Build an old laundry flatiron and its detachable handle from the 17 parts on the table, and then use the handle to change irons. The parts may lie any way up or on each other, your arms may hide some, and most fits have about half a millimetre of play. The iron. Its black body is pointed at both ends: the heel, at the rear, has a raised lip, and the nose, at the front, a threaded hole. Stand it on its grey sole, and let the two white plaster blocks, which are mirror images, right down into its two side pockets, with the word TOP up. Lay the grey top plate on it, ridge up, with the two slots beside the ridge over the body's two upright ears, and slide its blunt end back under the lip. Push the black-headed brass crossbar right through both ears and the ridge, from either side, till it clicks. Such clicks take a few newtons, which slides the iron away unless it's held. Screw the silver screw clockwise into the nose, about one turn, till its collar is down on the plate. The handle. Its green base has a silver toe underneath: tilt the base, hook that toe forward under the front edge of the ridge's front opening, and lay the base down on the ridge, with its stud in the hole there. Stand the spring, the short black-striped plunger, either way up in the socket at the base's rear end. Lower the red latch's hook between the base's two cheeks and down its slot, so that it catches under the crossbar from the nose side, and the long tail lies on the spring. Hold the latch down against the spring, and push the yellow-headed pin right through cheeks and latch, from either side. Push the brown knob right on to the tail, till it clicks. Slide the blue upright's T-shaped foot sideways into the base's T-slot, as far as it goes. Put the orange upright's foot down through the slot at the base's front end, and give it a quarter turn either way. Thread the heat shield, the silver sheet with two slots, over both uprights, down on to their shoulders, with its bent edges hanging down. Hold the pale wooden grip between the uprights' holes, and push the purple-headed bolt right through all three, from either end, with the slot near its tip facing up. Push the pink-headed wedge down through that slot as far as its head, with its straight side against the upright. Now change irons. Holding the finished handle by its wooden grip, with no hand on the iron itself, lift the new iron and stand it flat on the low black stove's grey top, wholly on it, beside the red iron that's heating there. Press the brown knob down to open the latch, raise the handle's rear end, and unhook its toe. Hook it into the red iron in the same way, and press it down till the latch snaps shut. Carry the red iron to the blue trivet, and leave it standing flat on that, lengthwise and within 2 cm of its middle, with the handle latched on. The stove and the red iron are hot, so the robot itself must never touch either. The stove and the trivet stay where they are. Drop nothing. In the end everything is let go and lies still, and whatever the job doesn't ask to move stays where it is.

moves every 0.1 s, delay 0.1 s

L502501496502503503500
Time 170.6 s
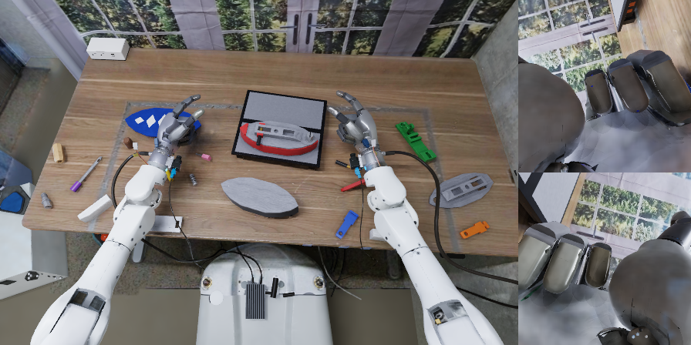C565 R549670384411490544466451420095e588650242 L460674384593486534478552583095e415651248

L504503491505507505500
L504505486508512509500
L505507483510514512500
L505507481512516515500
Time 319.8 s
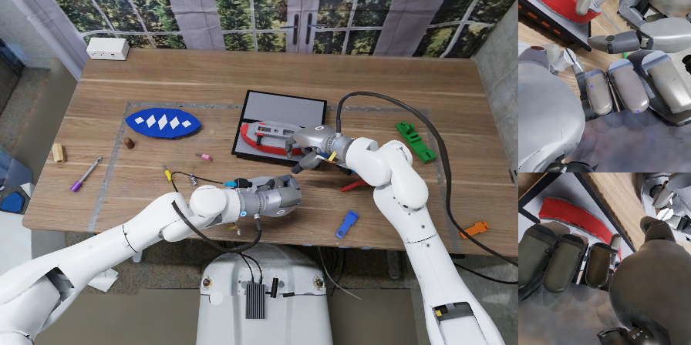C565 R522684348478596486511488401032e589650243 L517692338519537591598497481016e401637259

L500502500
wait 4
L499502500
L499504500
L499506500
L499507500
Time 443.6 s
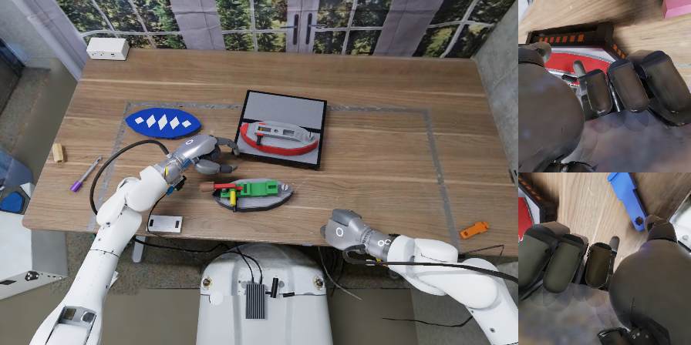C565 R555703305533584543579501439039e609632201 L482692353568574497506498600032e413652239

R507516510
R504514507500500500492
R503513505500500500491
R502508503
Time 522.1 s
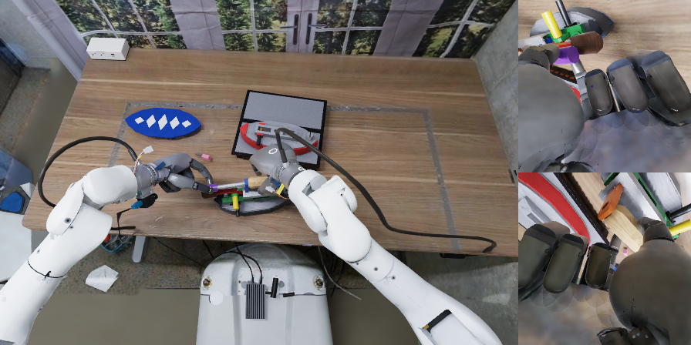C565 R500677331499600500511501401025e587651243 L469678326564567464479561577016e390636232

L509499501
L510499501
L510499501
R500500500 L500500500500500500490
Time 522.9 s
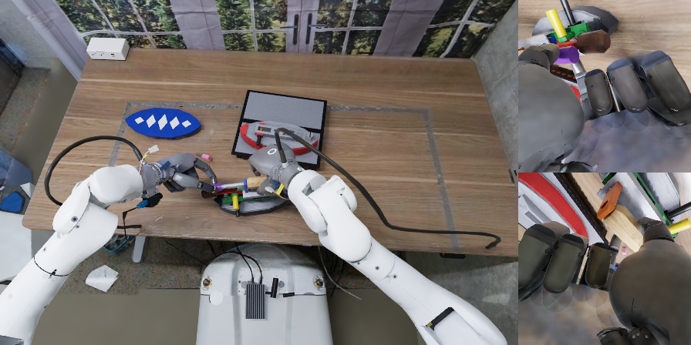C565 R499677330498600501512501401025e588650245 L471678327564567464479561577016e390637233

R502500502
R502500502
hold
hold
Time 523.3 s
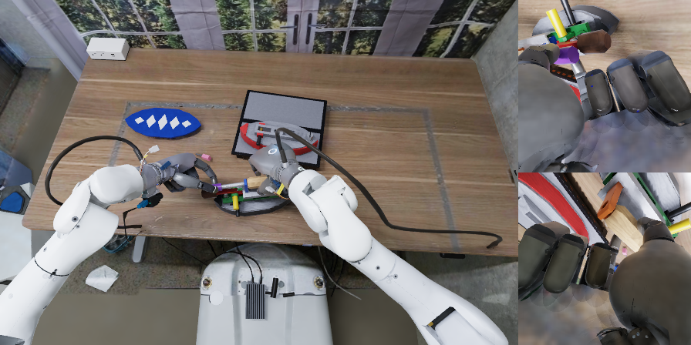C565 R500677331498600501512501401025e588650245 L471678327564568464479561577016e390637233

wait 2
R501501500499501500490 L500500501
R500502500498501500490 L501499501
L503499501
L506499501
L509499500
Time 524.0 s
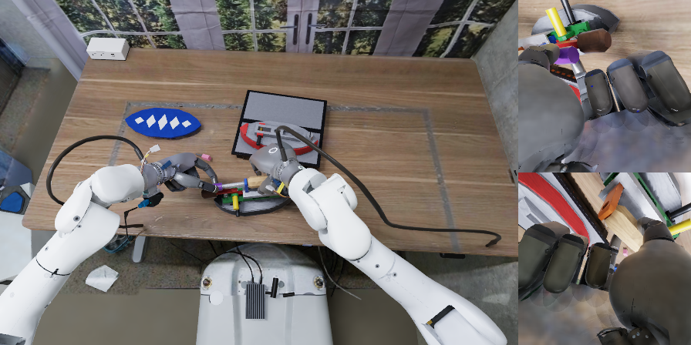C565 R500677331498600499511500401025e588650245 L472678327564568464478561577016e391637234

L510499499
R500500500 L500500500500500500490
R500500500500500500490 L500500500
hold
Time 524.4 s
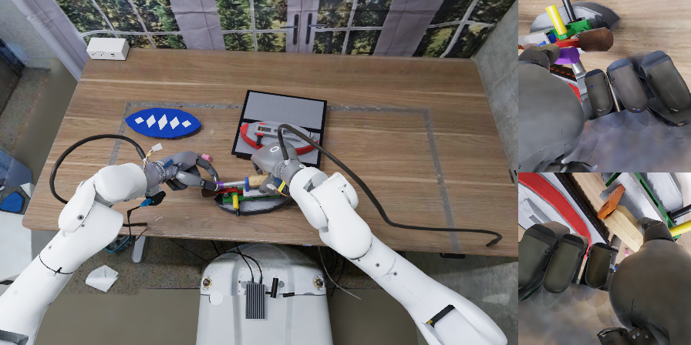C565 R501677332498600499510499400025e588650245 L472678328564568465477560577016e391637235

hold
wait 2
R499500499 L500500499
R498500498 L499499498
R498500498499500501490 L498499498500501499490
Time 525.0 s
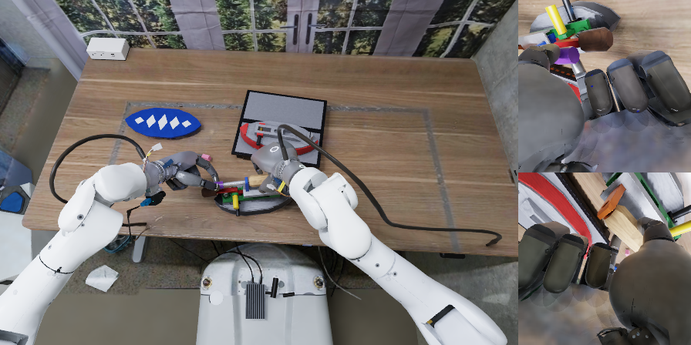C565 R501677332499600500510500400025e588650245 L472678328564568465477560577016e391637235

R498500497 L498499498
R499500498499499501490 L498499498499502499490
R499501498e506496503 L498499498
Re505496503 L498499499
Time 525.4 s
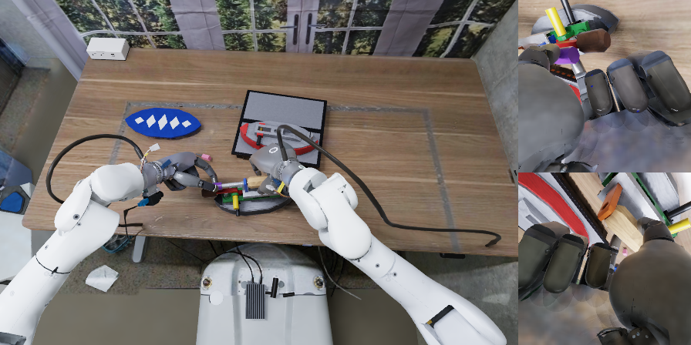C565 R500677331497600498510499401025e588650245 L471678328564567464479561576016e391637234

hold
hold
hold
hold
hold
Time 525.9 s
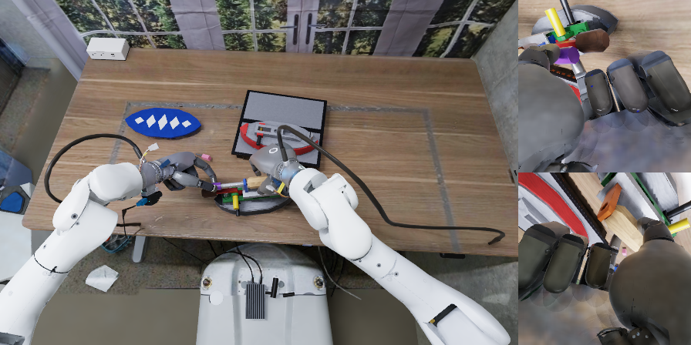C565 R500677331497600499511499401025e589649246 L471678328564567463480561577016e390636234

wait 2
R500500500500500501514
R500500500500500501513
R500500500500501500510
hold
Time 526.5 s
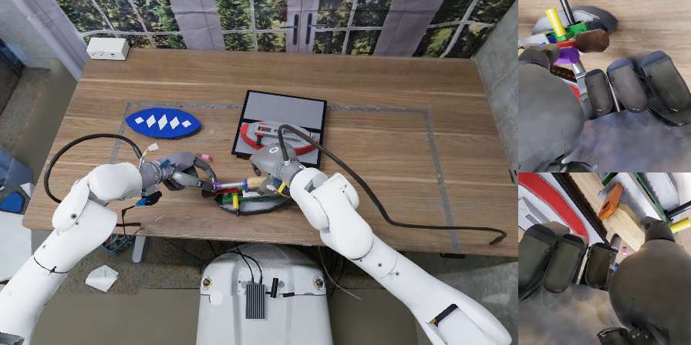C565 R500677331497600499510499401032e589649246 L471678327564567463480561576016e390636234

R498500498
hold
hold
L503500500
L505500500
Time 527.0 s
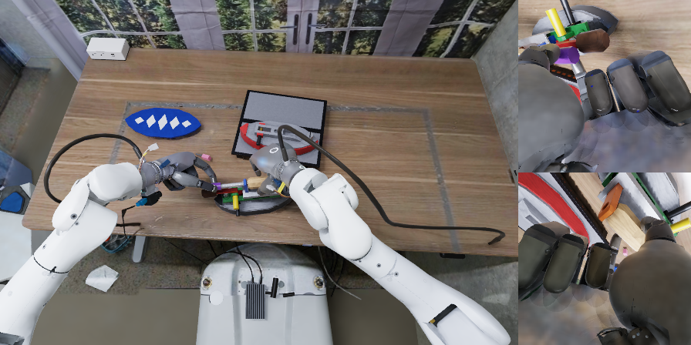C565 R500677331497600499510499401032e589649246 L471678327564567463480561577016e390636234

L506500500
L506500501
L507500501
Re505496504 L508500501
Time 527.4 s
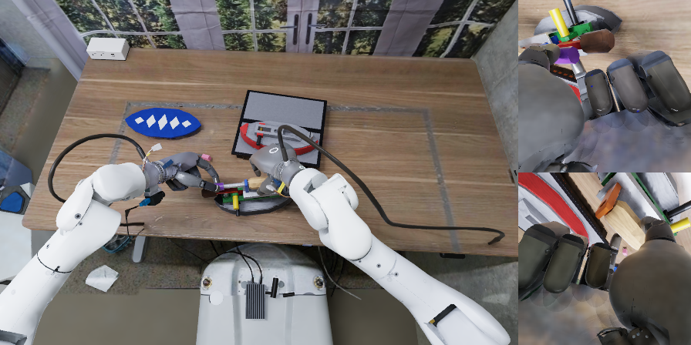C565 R500677331497600499510499401032e589649246 L473678327564567463480561576016e391637235

Re506495505 L506500501501499500490
L506500501
L507500501
L506500501
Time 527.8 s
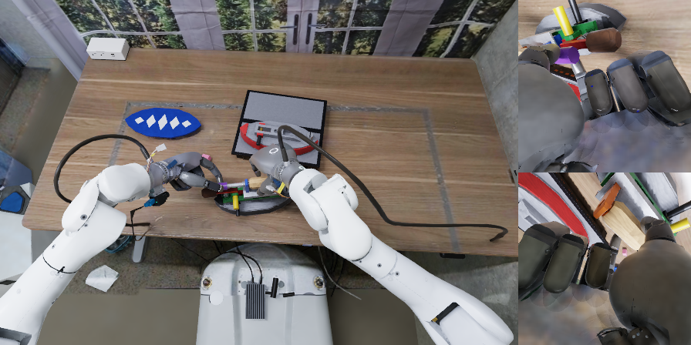C565 R500677330497600498510499401032e590648247 L475678327564568464479561577016e392638236

L506500501
L507499502
L506499501
Re505496504 L503500501
